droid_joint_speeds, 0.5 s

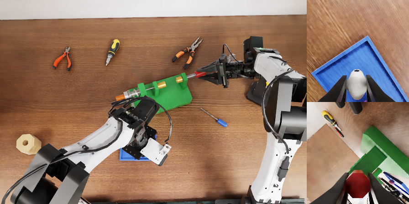R joints -6 132 93 -46 -66 45, 451 -140 82, 12 91 -41, -68 -22 -70, 22. L joints -36 96 51 -43 13 89, 200 59 40, -10 -21 -97, -82 57 -4, 21. Camera 39 34 883, 36 0 -93, -2 -100 -1

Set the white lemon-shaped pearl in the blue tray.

[0.00, -0.01, -0.01, 0.01, 0.00, 0.00, 0.91, 0.01, 0.00, 0.00, 0.00, 0.01, 0.01, 0.92]
